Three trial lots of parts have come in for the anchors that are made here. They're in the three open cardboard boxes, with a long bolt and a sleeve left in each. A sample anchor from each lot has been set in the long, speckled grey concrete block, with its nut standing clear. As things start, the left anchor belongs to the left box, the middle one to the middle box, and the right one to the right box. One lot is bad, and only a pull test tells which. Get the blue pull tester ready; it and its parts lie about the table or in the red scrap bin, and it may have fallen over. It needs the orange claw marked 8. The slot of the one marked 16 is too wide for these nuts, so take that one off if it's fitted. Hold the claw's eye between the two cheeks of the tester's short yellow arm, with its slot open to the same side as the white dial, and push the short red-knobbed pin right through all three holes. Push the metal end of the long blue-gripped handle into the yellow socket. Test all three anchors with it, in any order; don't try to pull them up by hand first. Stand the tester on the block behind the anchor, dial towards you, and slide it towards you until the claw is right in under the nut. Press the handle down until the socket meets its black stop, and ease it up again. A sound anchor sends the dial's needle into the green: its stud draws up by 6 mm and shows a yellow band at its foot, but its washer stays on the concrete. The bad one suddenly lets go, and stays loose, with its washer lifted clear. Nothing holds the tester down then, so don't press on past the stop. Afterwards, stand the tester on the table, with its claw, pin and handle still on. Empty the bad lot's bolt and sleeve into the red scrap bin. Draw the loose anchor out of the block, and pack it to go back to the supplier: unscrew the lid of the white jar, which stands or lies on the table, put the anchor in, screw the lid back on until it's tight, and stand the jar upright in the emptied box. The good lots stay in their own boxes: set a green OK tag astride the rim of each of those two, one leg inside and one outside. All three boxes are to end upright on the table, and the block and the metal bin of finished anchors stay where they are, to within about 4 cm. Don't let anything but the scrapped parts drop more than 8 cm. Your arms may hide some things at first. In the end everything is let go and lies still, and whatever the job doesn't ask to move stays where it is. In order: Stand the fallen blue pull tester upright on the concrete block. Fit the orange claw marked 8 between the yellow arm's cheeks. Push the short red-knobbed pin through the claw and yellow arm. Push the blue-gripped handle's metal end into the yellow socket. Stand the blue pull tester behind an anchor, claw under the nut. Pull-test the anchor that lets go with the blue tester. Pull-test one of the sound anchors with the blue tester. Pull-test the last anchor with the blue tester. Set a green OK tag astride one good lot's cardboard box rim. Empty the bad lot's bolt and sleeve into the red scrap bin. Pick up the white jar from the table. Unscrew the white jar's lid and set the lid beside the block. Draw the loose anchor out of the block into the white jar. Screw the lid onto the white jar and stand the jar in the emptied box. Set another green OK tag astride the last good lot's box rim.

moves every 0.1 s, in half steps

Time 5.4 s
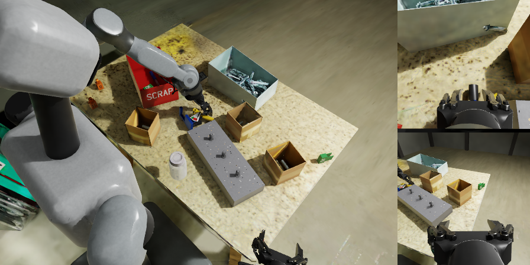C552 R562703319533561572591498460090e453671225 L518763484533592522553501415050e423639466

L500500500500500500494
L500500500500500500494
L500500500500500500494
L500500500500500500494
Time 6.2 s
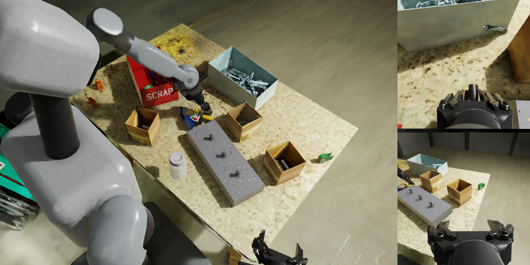C552 R562703319533561572591498460090e453671225 L518763484533592522553501415034e423639466

L500500500500500500494
L500500500500500500494
L500500500500500500494
L500500500500500500494
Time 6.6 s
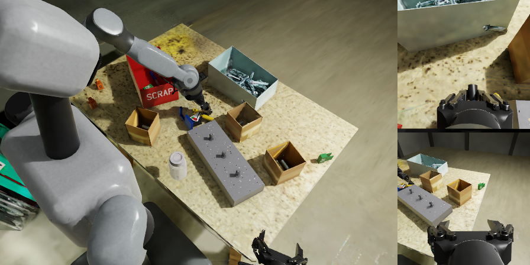C552 R562703319533561572591498460090e453671225 L518763484533592522553501415026e423639466

L500500500500500500494
L500500500500500500494
L500500500500500500494
L500500500500500500494
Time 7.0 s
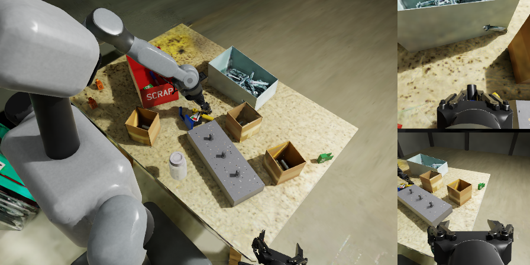C552 R562703319533561572591498460090e453671225 L518763484533592522553501415022e423638466

L500500500500500500495
L500500500500500500495
L499490498500500500507
L495478496
L495470496
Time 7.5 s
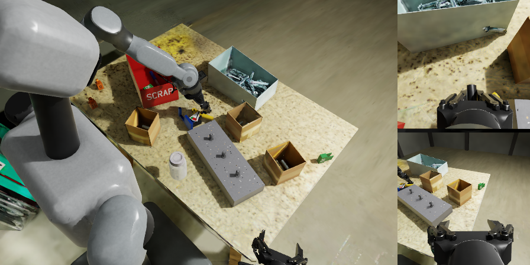C552 R562703319533561572591498460090e453671225 L517761484533592522553501415022e422637466

L495470495
L494470492
L494472492e493468494
L492472492e496466493
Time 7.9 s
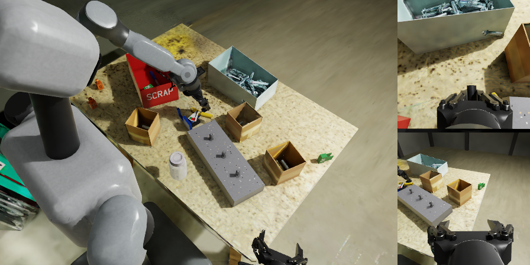C552 R562703319533561572591498460090e453671225 L515755483533592522553501415022e420632465

L490472491
L488474491
L486476492
L484476489
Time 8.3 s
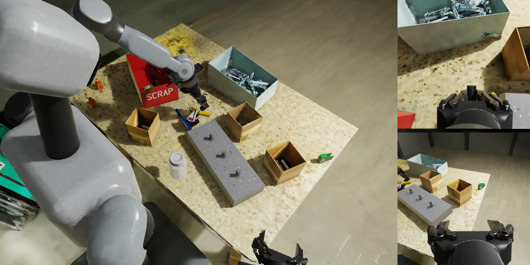C552 R562703319533561572591498460090e453671225 L513750481533592522553501415022e417627465

L484476489e489470493
L482478489e490470491
L483480487
L483480487
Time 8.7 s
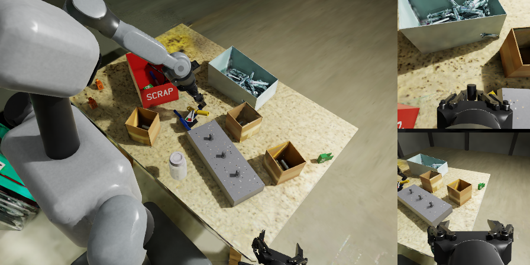C552 R562703319533561572591498460090e453671225 L510745479533592522553501415022e414622464

L481482487
L479482486
L479484486
L479486486
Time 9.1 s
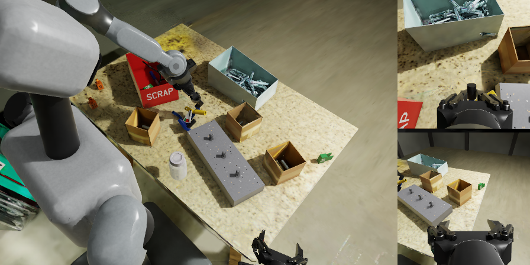C552 R562703319533561572591498460090e453671225 L506741477533592522553501415022e409619464

L477486485501500498500
L478486484501500496500
L476488483504502495500
L476490483504502493500
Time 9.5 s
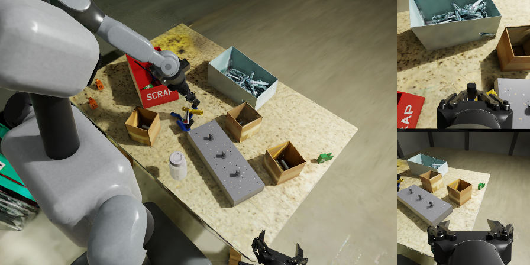C552 R562703319533561572591498460090e453671225 L502738475537590524553501415022e403617464

L476492483505500491500
L474494482505500489500
L472494480508502488500
L472496480507500489500e465496499
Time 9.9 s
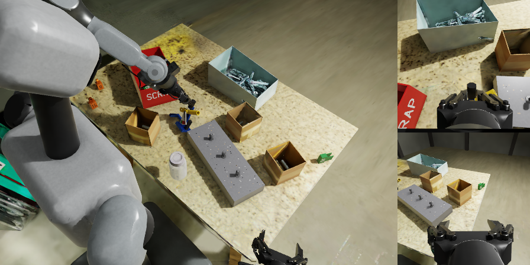C552 R562703319533561572591498460090e453671225 L498736472545585529553501415022e395617465

L475498479508500488500e469500500
L476500481508502486500
L476500481508502488500
L478502484505500489500
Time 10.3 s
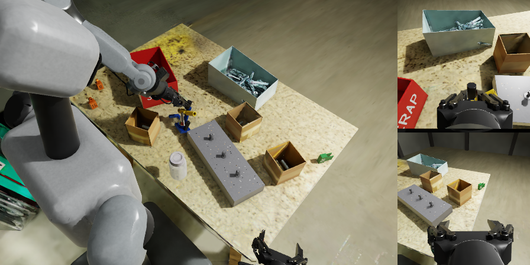C552 R562703319533561572591498460090e453671225 L494735470553577534553501415022e389618465

L481504485505500489500
L483504485505500489500
L483506485505502491500
L483506487505502491500
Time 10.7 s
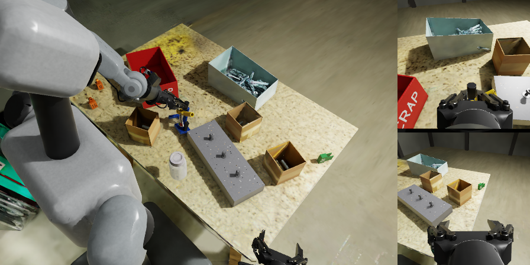C552 R562703319533561572591498460090e453671225 L492734468560570538553501415022e385620466

L485506488504500493500
L487506488504500495500
L488506491503500497500
L488508491501500496500
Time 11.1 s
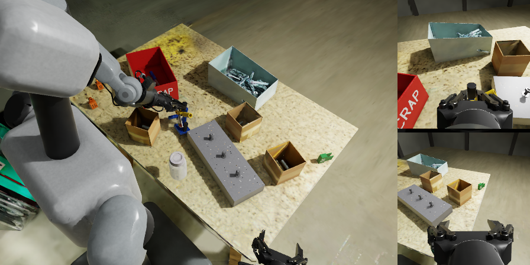C552 R562703319533561572591498460090e453671225 L490734467563566540553501415022e384622466

L490508491502500494500
L488508491504500495500
L488508491504500495500
L488508491502502494500
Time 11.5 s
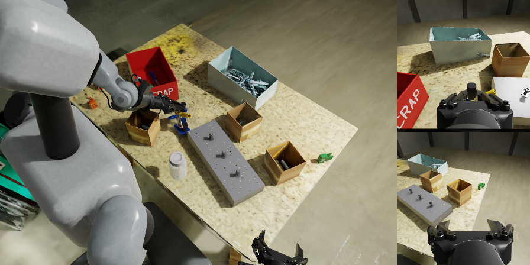C552 R562703319533561572591498460090e453671225 L489734466567561542553501415022e383624467

L486508490502502494500
L486508490504500495500
L488508491503500497500
L488508491501500496500
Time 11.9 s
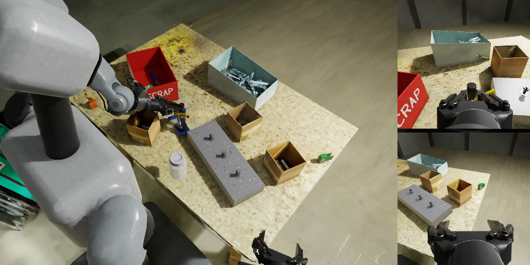C552 R562703319533561572591498460090e453671225 L487734465570557544553501415022e383625468

L490508491501500496500
L493508494
L495508495
L495508495
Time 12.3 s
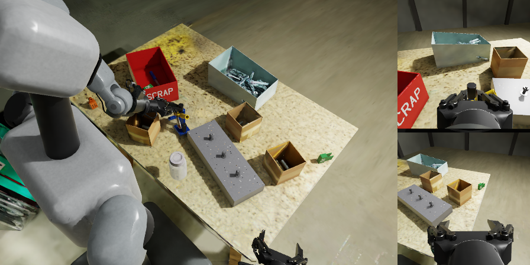C552 R562703319533561572591498460090e453671225 L486734465571555544553500415022e383627468

L495506495
L497506495
L497508495
L495508495
L495506495
L497506495
L497508495
L495508495
L495506495
L497506495
L497508495499500502514
L497508495499500502508
L499502498
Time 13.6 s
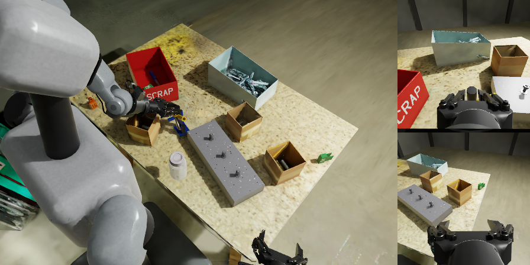C552 R562703319533561572591498460090e453671225 L486735465570556545553501415031e383627468

hold
hold
hold
L499508498
L499514498
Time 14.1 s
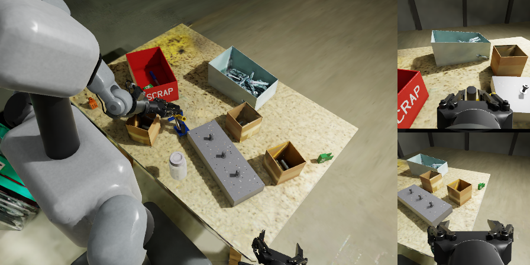C552 R562703319533561572591498460090e453671225 L486736464570556544553500415030e383627468

L498512499500502500469
L499504502500502500469
L499500502500500500479
L500500500500500500479
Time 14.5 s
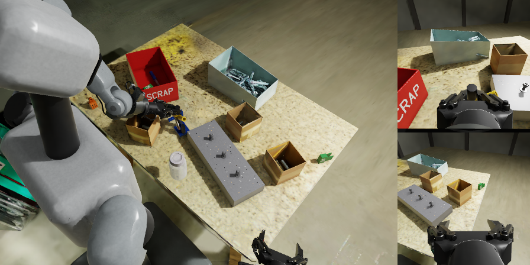C552 R562703319533561572591498460090e453671225 L486737464571556544552500415022e383627468

L500500500500500500479
L500488500
L500476500
L504466501
L504466501
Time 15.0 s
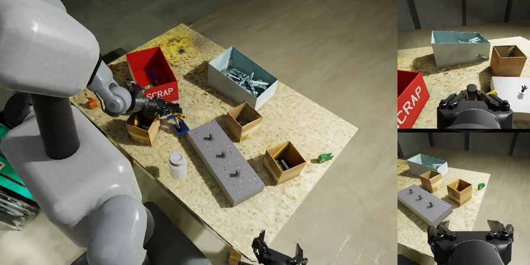C552 R562703319533561572591498460090e453671225 L485733465570556544553500415022e380625467

L504466499
L504466499
L504472499e477496494
L504472501e477496494
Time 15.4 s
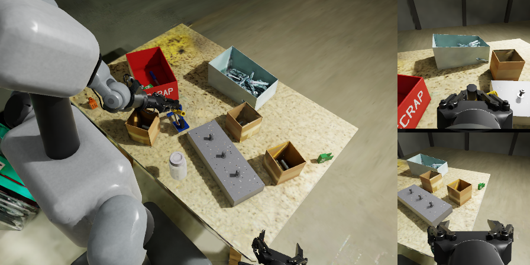C552 R562703319533561572591498460090e453671225 L485728464570557544553500415022e376623466

L504468501
L506462500
L504464499
L504464499
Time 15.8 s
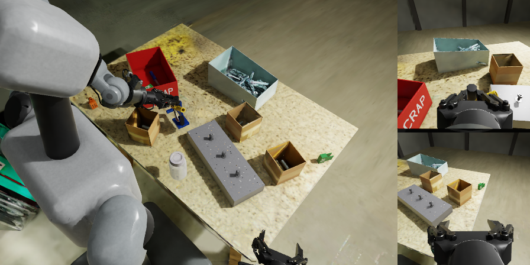C552 R562703319533561572591498460090e453671225 L485722464570557544553500415022e371620464

L504466501
L504472501
L504484501
L502494499
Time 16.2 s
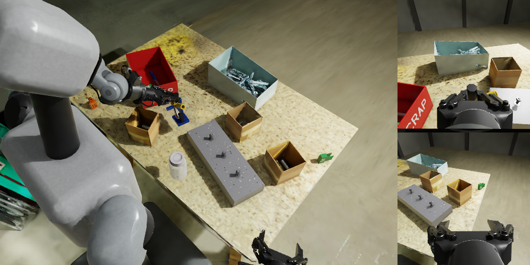C552 R562703319533561572591498460090e453671225 L485718464570556544553500415022e369619462

L502496499
L502496501
L504496501
L504496501
L504496501
L504496501
L504496501
L501496502
L501496502
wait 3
L511494505502500501490e516494502
L542484512508498502490e552482506
L585470508512498503490e602474507
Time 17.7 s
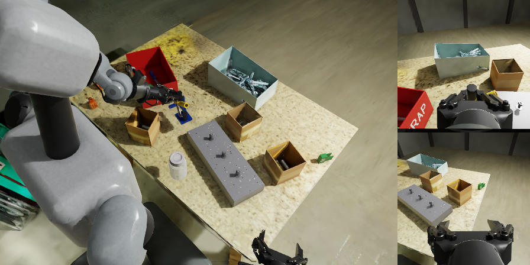C552 R562703319533561572591498460090e453671225 L491716466569556546554504416022e378617463

L629458483510502501490e638474502
L658456443505504497490e661482494
L665464398499506496490e670498484
L648476368493508496490e656512476
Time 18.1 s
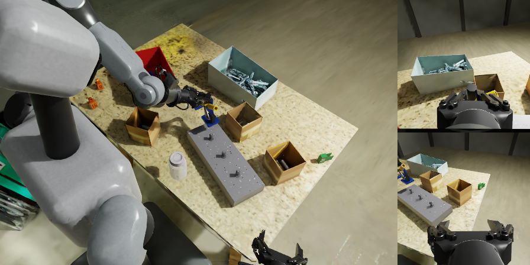C552 R562703319533561572591498460090e453671225 L521709451570555546552505415022e408614461

L614486369488506497490e623518473
L570492411490504497490e576516481
L529496462e529508493
L505500497
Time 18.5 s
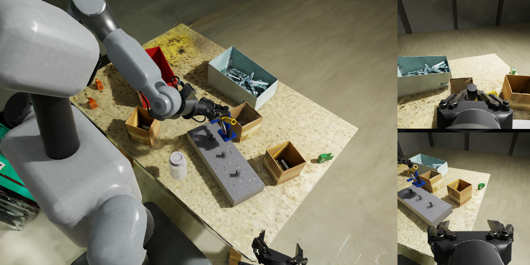C552 R562703319533561572591498460090e453671225 L533708436572556541549500413022e423616458

hold
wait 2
L499514502
L499524502
L500532500
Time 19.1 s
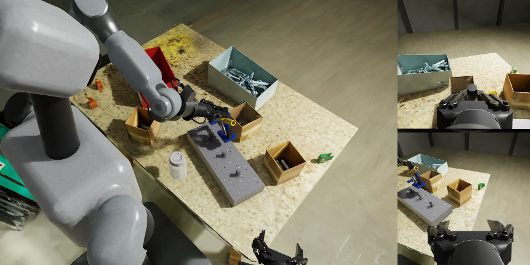C552 R562703319533561572591498460090e453671225 L533711437572556541550500413022e424618458

L501528498
L500528500
L500530500
L500532500499500502490e508530508
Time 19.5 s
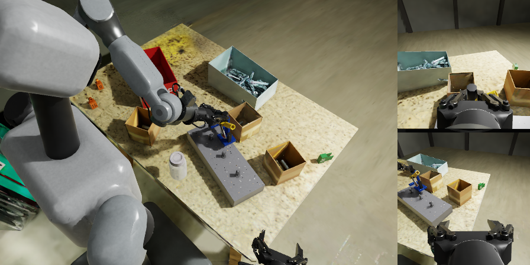C552 R562703319533561572591498460090e453671225 L533716436572556541550500413022e426621459

L500528500e506530510
L500524500
L502522501
L500524500
